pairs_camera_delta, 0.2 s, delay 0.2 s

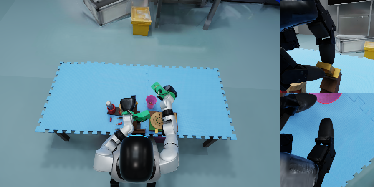R 122 8 1125, -55 32 77, 33 -77 55, 26, tips 6 70 125, 3 104 119, -42 46 51. L -40 65 1076, 18 5 98, -15 99 -2, 10, tips -3 -81 125, -4 -98 121, -46 -48 60. Camera 1105, 2 -52 -85

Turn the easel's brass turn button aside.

R: position x=+0 y=+0 z=+0 rotation rx=+0.0 ry=-0.1 rz=+0.0 grip=+6 thumb thumb_x=+0 thumb_y=+1 thumb_z=+0 index index_x=+0 index_y=+0 index_z=+0 | L: position x=+1 y=+0 z=+0 rotation rx=-0.2 ry=+0.7 rz=+0.5 grip=+23 thumb thumb_x=-1 thumb_y=+4 thumb_z=+1 index index_x=-1 index_y=-3 index_z=+1
